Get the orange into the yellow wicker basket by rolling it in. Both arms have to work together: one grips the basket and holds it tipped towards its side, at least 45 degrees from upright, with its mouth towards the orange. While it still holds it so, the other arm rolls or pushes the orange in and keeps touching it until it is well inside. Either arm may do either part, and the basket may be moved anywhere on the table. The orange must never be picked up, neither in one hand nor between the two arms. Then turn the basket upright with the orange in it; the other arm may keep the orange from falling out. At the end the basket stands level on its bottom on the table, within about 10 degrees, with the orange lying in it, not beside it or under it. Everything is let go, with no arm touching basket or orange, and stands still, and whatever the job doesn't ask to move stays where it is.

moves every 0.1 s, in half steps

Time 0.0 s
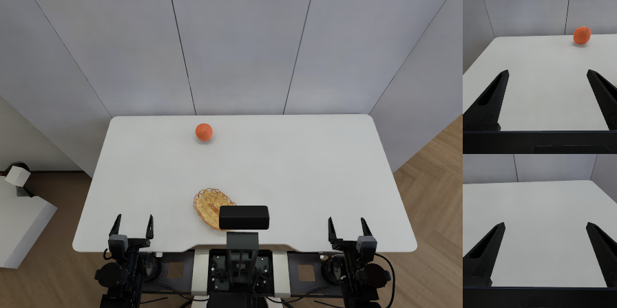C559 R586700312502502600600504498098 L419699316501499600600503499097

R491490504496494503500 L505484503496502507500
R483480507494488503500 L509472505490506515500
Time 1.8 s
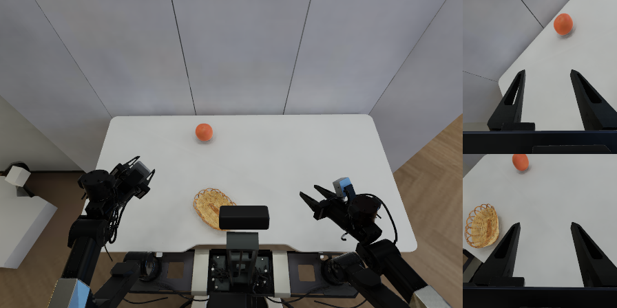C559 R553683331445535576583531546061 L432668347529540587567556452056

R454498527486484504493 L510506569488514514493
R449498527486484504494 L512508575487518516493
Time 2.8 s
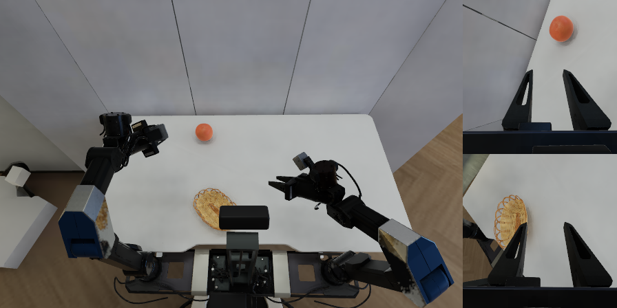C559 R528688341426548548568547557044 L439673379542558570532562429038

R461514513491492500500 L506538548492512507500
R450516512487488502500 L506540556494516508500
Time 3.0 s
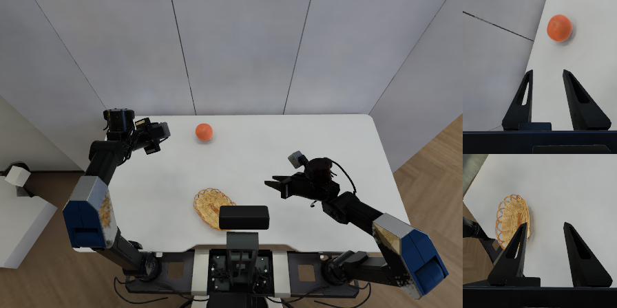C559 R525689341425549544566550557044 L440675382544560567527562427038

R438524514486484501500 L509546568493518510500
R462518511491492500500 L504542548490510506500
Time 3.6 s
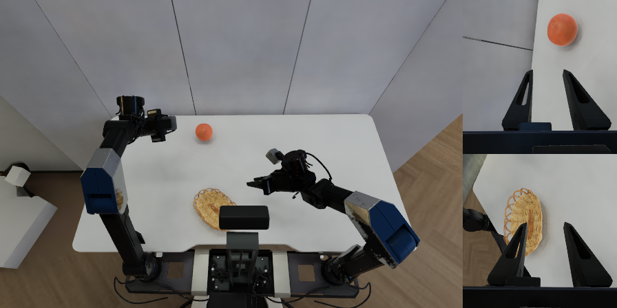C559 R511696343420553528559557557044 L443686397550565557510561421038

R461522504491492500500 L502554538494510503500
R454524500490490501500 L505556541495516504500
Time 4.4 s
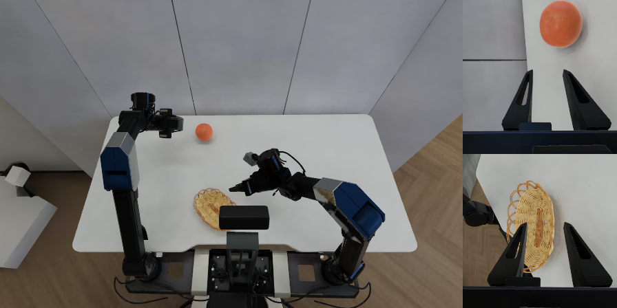C559 R496707342419557511552565555044 L447703409557569545491560420038

R479516500496496500500 L499540518495506502500
R482512499496496500500 L500530513497506501500
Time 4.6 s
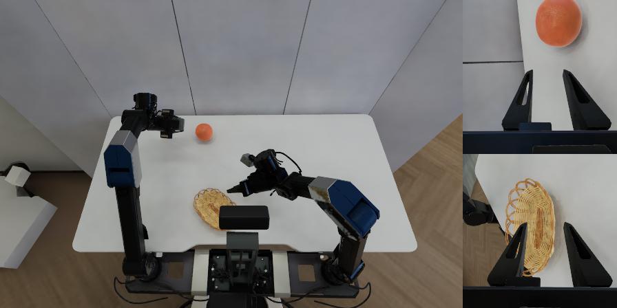C559 R495708342419557508552566555044 L447707410557570543489559420038

R482508499 L499528511
R484512500497498501500 L499524511497504501500
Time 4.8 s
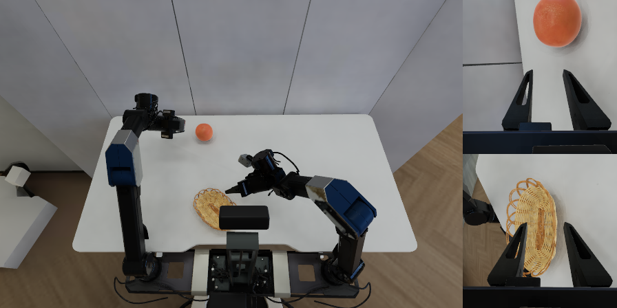C559 R493709341419558507551566554044 L447708411558570542487558420038

R487510500498498499500 L500524509
R488508501498498499500 L498522508498504499500
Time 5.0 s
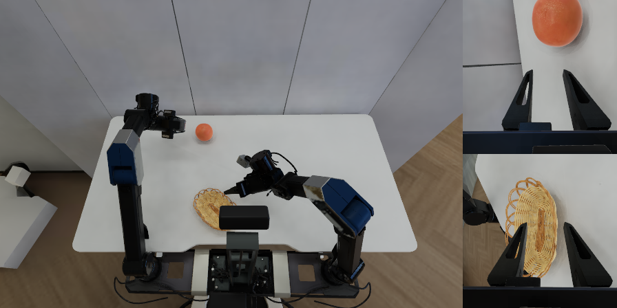C559 R492710341419558506551567554044 L447710412558570541486558420038

R488506501497496501500 L499520506
R488508501 L498520508499504502500
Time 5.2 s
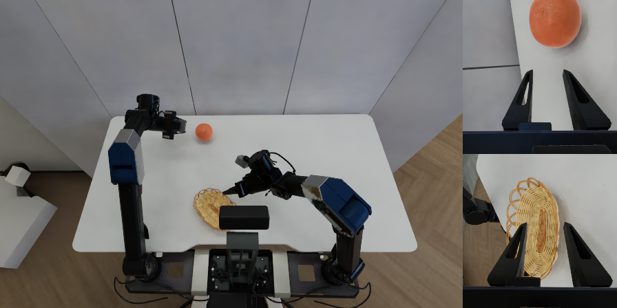C559 R491711341418558504550567554044 L448712413559570540485558420038

R490508501 L496516507
R495504502 L498512504
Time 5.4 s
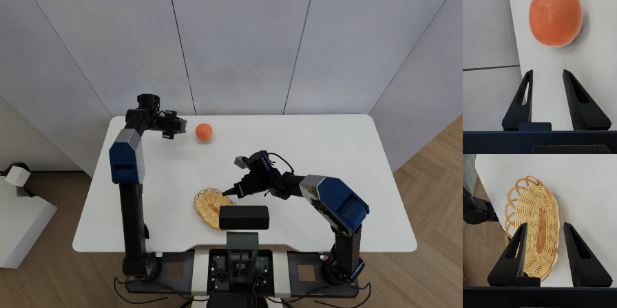C559 R490712340419558503550568554044 L448713413559570540484558420038

R496498503 L497508501
R498498504 L497504501
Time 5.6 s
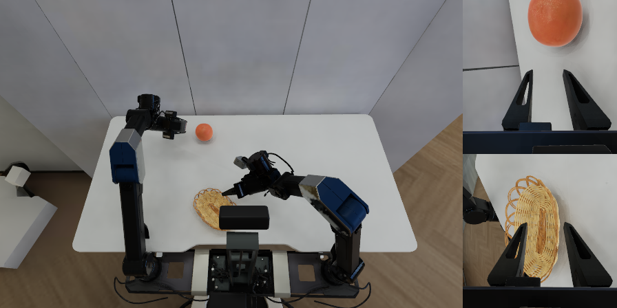C559 R490712341418558503550568554044 L448713413559570540484558420038

R498498504 L496504500
R498498504 L496504500
R498498504 L496504500
R498498504 L497504501
L497502501
L497502501
L496504500
L497504501
L497504501
L497502501
L496504500
L496504500
L497504501
hold
L497504501
L496504500
L496504500
L497502501
hold
L497504501
L496504500
L496504500
R493526501498488499492 L497502501
R485546499498478499492
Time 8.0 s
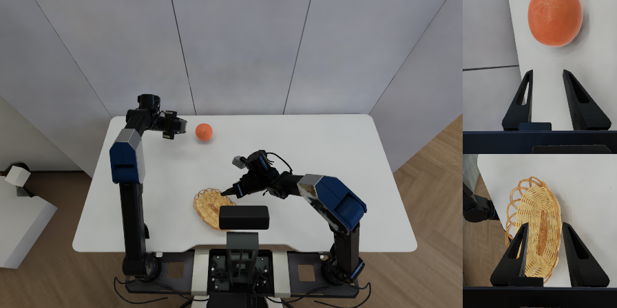C559 R488713340418557499546568558039 L448713413559570540484558420038

R488546501496484498495 L497504501
R493540496497496496500 L496504500
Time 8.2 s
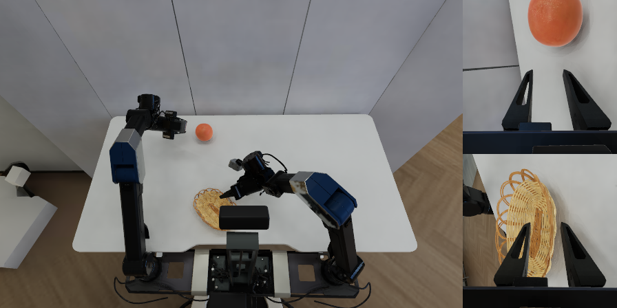C559 R487718340418558495544568558037 L448713413559570540484558420038

R493528492 L496504500
R492528485 L497504501
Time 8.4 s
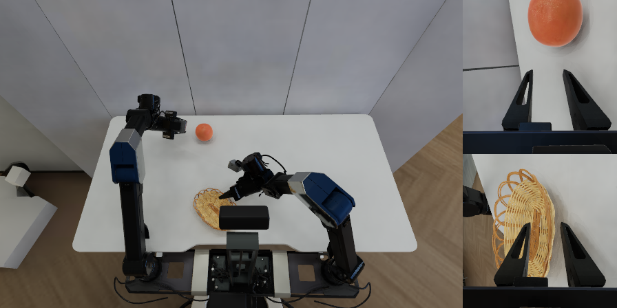C559 R486720340418557495544568559037 L448713413559570540484558420038

R493528483 L497502501
R496522486 L496502500
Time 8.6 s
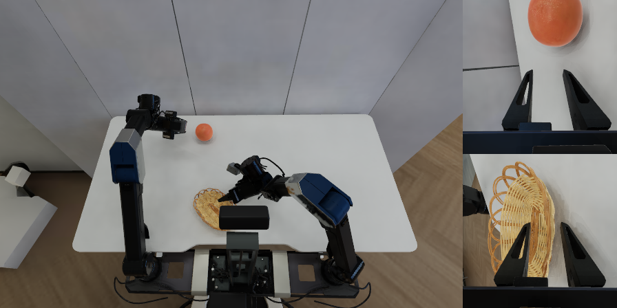C559 R485722338418557495544568559037 L448713413559570540484558420038

R496516491500500500491 L496504500
R496516491498500499491 L497504501
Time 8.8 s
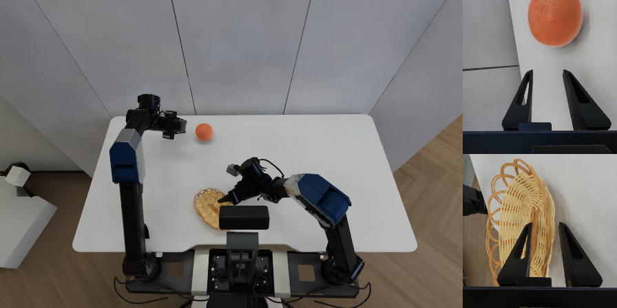C559 R485723338418557495544568559031 L448713413559570540484558420038

R497518489498500499494 L497502501
R499518490 L497504501
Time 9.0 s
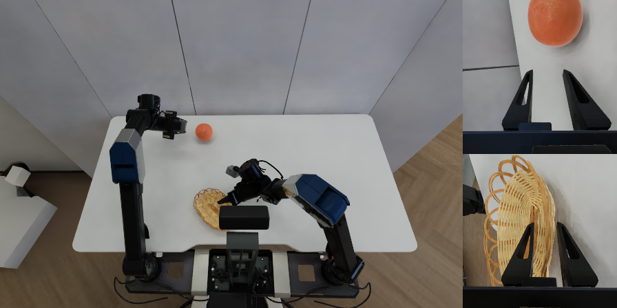C559 R484725337418557495543568559028 L448713413559570540484558420038

R499518490 L496504500
R498512495 L496504500
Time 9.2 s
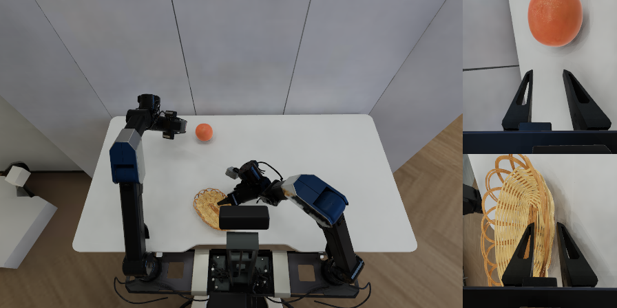C559 R484726336418557495544568559027 L448713413559570540484558420038

R500506496 L497502501
L497502501
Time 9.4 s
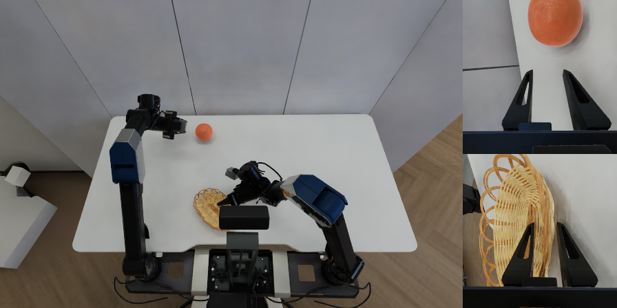C559 R484726336418557494544568558027 L448713413559570540484558420038

L497504501
L496504500
L496504500
L496504500
L497502501
hold
L497502501
L496504500
L496504500
L497504501
hold
L496502500
L496504500
L497504501
L497504501
L496504500
L496504500
L497502501
hold
L496504500
L496504498
L498504499
L497502501
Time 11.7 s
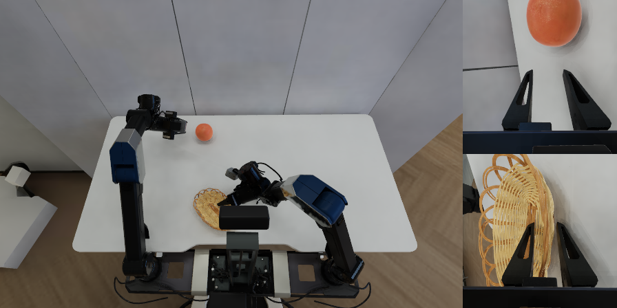C559 R484727336418557494544568558027 L448713413559571539484558420038

L497502501
L496502500
L496502500
hold
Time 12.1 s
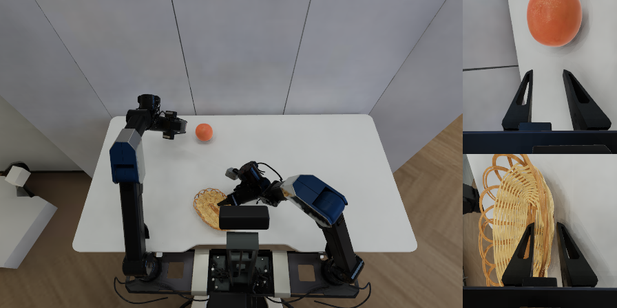C559 R484727336418557494544568558027 L448713413559571539484558420038

R500500500500500500473
R500500500500500500473
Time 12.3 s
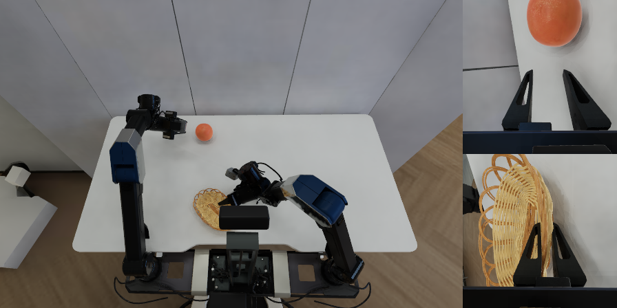C559 R484727336418557495544568558012 L448713413559571539484558420038

R500500500500500500486
R500500500500500500490
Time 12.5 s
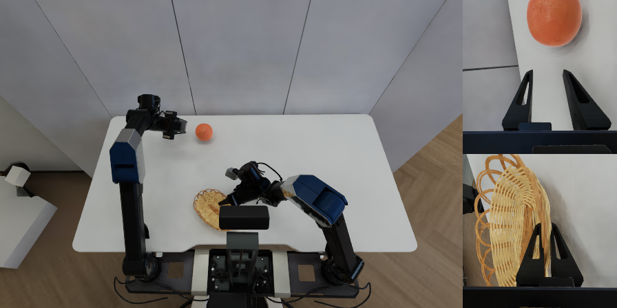C559 R484727336418557495544568558010 L448713413559571539484558420038

R500502500500500500490
R500502500500500500490
R509492505505506496490 L499502502
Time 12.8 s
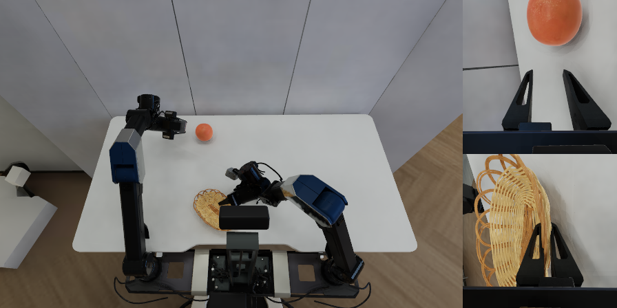C559 R484726336419558496545568558010 L447713413559571540484558420038

R517484511509512491490 L502504501
R532474522516520488490 L505510503
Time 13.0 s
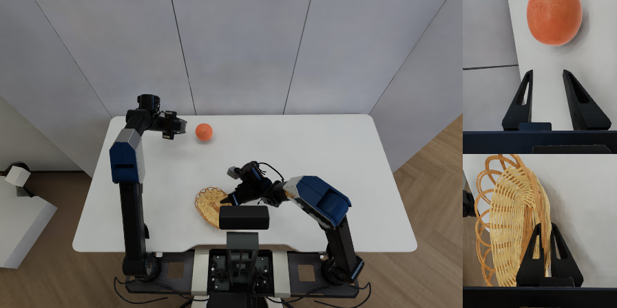C559 R487725338421561503551563558010 L447713413559570540484558420038

R539468528519524485490 L507512504
R551468536517526484490 L508514502
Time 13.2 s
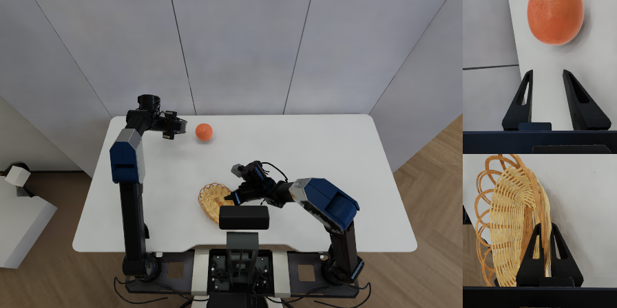C559 R491723341426565514560556558010 L447714414559570540484559421038

R554470543517526484490 L508514502
R539480532510518490490 L509508500
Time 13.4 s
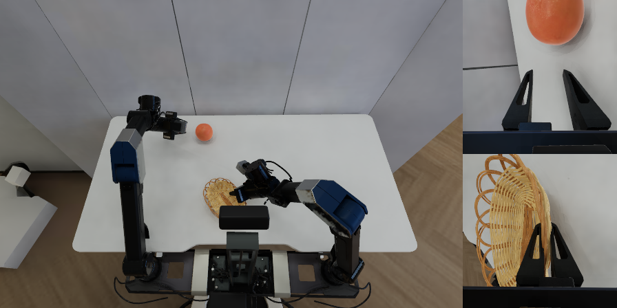C559 R496721344431568523567550555010 L448715414559570540484558420038

R541482533509516491490 L511508501
R551484544512518486490 L511510501
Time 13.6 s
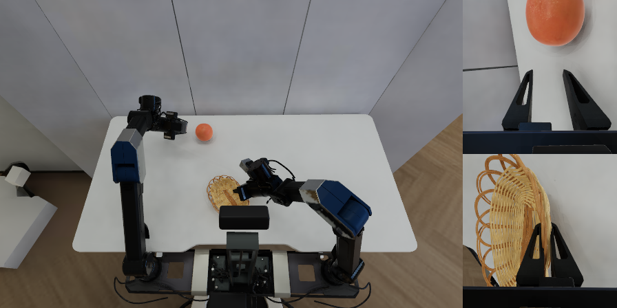C559 R500720347435571528572545552010 L448715414559570540484559421038

R549482544511518488490 L509510500
R545480547510518490490 L509510500
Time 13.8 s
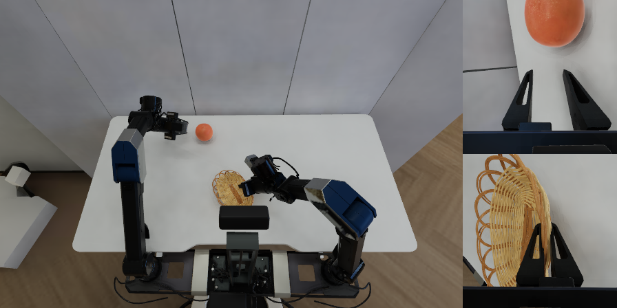C559 R504719351440572535577540549010 L448716415559570540484559420038

R552482551509520487490 L508510502
R554482552509520487490 L511510501
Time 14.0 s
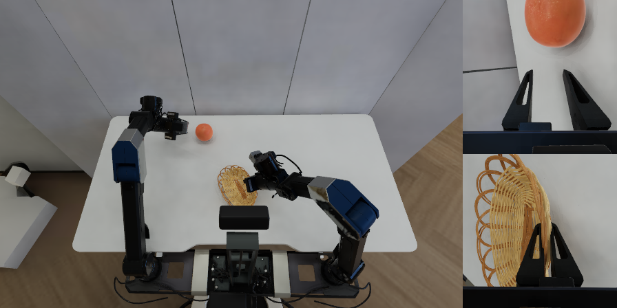C559 R510717356447574541582534545010 L449716415559570540484559421038

R554482552509518487490 L511510501
R557484555508518486490 L511510501
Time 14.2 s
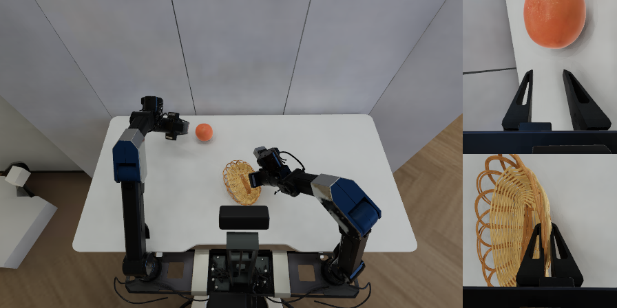C559 R515716360453576546587529541010 L449717415559570540484559420038

R557486555508520486490 L508510502
R556488557508520486490 L509512500
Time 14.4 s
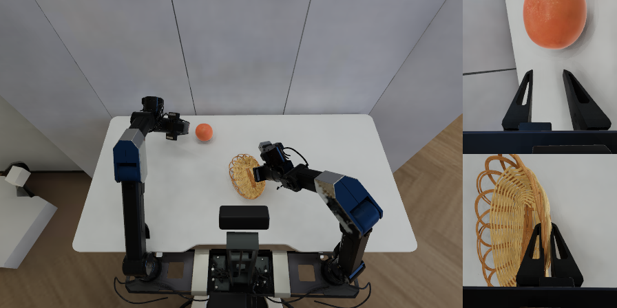C559 R520715365460576551590523536010 L450718415559570540484559421038

R557492555507520483490 L509512500
R557494555507520483490 L511510501
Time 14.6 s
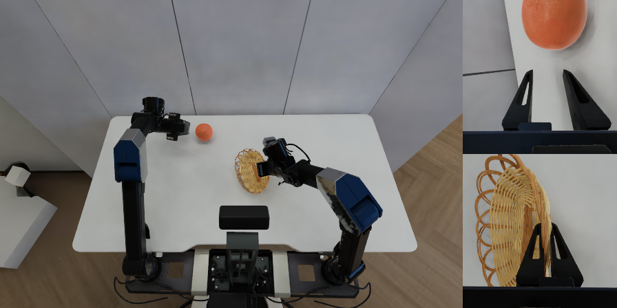C559 R525714370469577555594517530010 L450719415559570540484558420038

R557494555504520484490 L511510501
R557494558504522484490 L511510501
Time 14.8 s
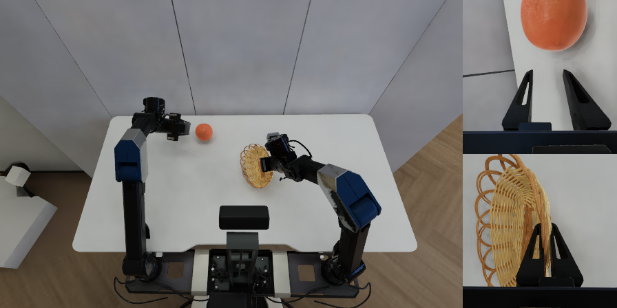C559 R531713375477578558597511524010 L450719416559570540484558420038

R552494555504520484490 L509508500
R551496553503520481491 L509510500
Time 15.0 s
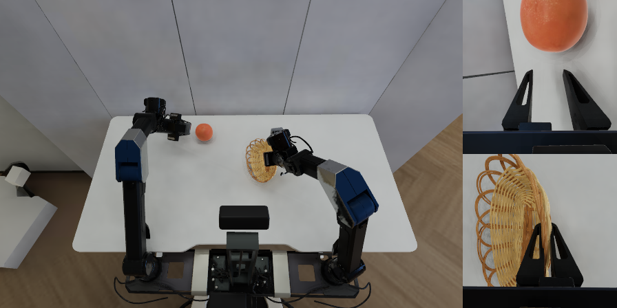C559 R536713380486578561598504517010 L451720416559570540484559421038

R554496556503522481490 L508512502
R545498547501518485490 L511510501
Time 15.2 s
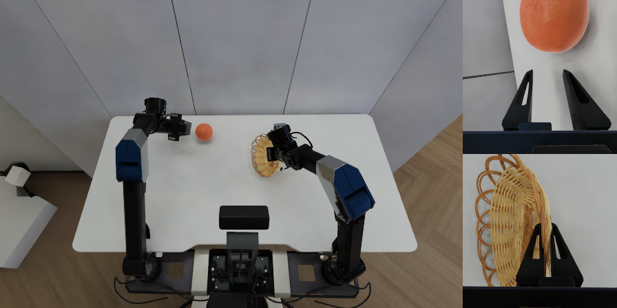C559 R541712385495578562600498510010 L451720416559570540484559421038

R542500545501518485490 L511512501
R541500542501518482490 L511510501
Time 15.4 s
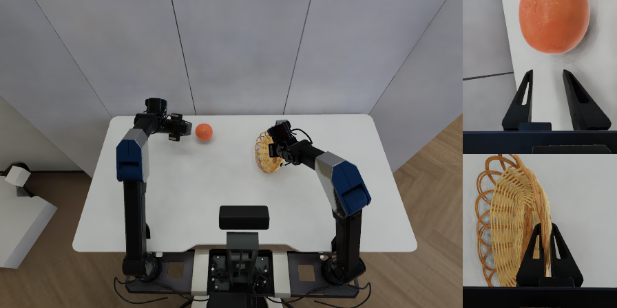C559 R544712389504578563600492504010 L452721416559570540484559421038

R537502540500518484490 L509510500
R521502525500510491491 L507508499
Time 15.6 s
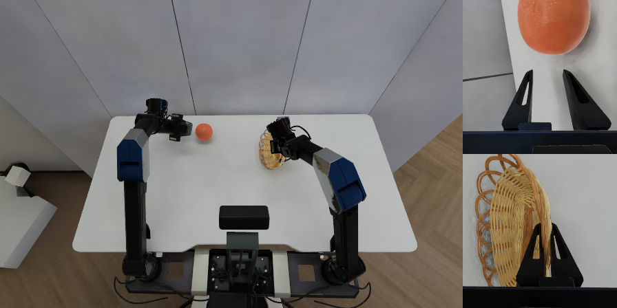C559 R547712392511578562599487499010 L452721417559570540484559420038

R517502523499510493491 L507508499
R520500522499512490490 L509508500
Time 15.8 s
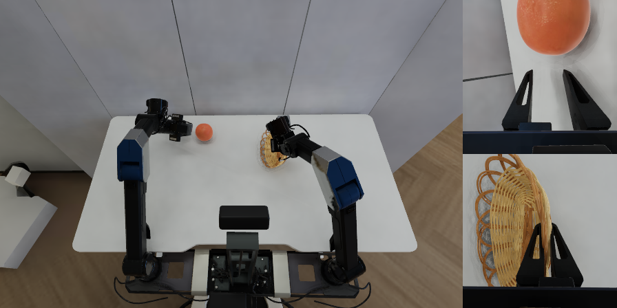C559 R549712393515577562599484496010 L452722417559570540484559420038

R519502524501514489491 L509508500
R517504518500512491491 L507506499
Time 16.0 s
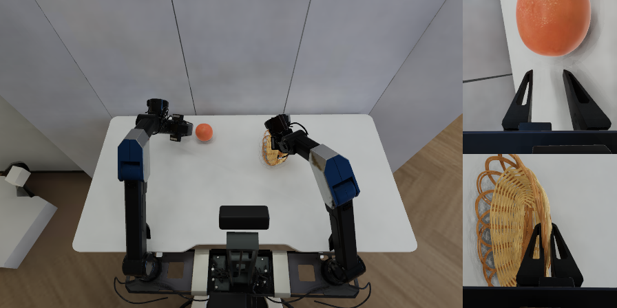C559 R550712395521577561598480492010 L452722417559570540484558420038

R514504517499508493491 L507506499
R509502512500506496491 L506506501
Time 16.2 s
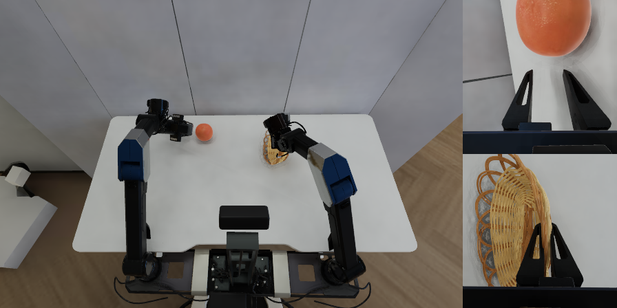C559 R551713396524576560597478490010 L452722417559570540484558420038

R511502513498508495491 L507506499
R513504514498510492491 L507506499
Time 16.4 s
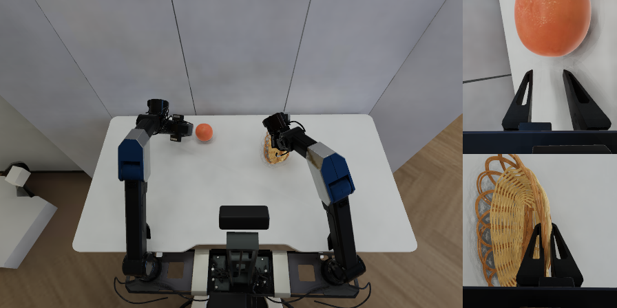C559 R552713397527576559596476487010 L452723417559570540484558420038

R512506516499512490491 L509506500
R509506509499508493491 L507506499
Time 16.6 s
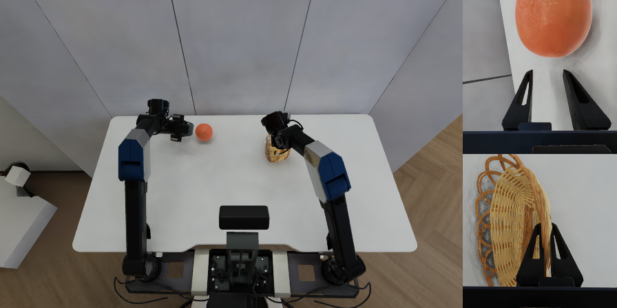C559 R553713398532575558595472484010 L453723417559570540484559420038

R502504505 L505504498
L505504498
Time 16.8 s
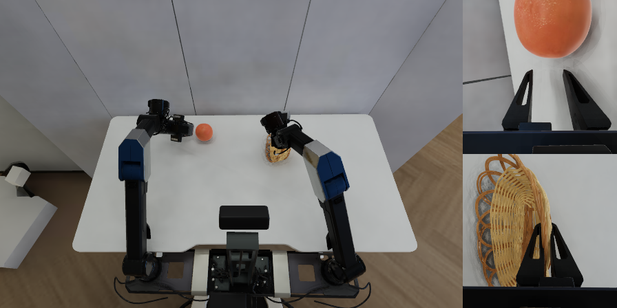C559 R553714398533575557594472483010 L453723417559570540484558420038

L505502498
L504502500
L504502500
L505504498
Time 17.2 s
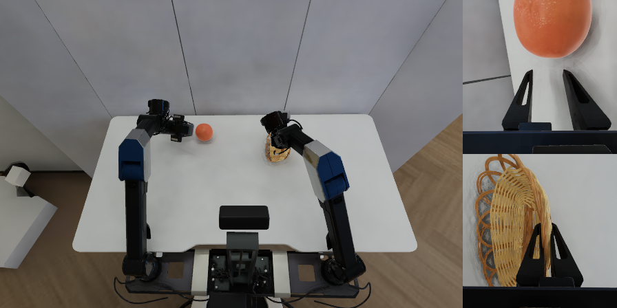C559 R553713399533575558594472483010 L453723417559570540484558420038

L505502498
L505502498
L505500498
L505500498
L505500498
L505502498
L505500498
L504500500
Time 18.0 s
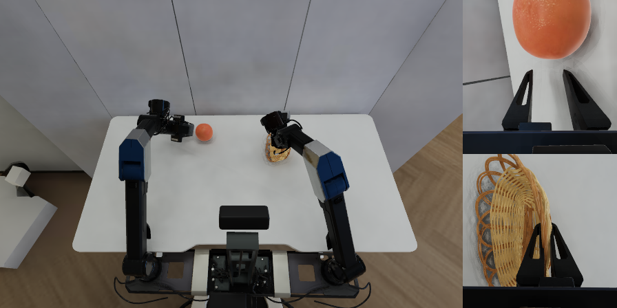C559 R553713399533575558594472483010 L453724417559570540484558420038

hold
hold
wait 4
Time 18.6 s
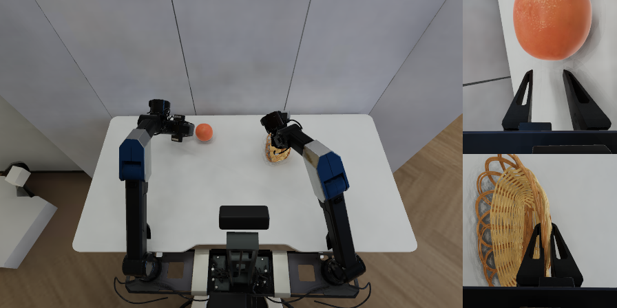C559 R553713399533575558594472483010 L453724417559570540484558420038

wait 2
R501508503 L518502496
R502516505 L533504493
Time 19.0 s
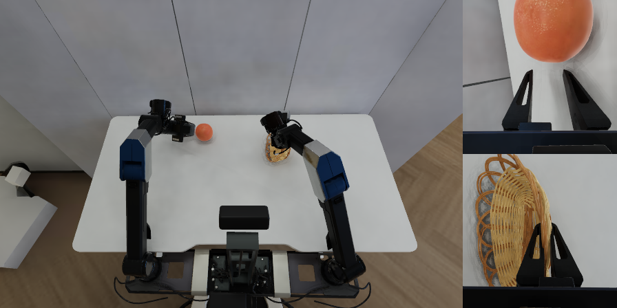C559 R553714399533575558594472483010 L455724417559571540485558420038

R502516505 L548504487495502497500
R501514503 L550498488490502493500
